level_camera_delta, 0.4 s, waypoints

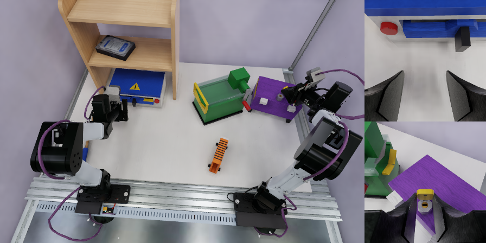R 452 690 584, -43 18 88, 90 -1 44, 23. L -274 824 565, 9 50 86, 99 1 -11, 60. Camera 888, 2 85 52, 100 -2 0

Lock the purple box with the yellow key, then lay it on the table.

R501511499495501500477 L500500500500500500501
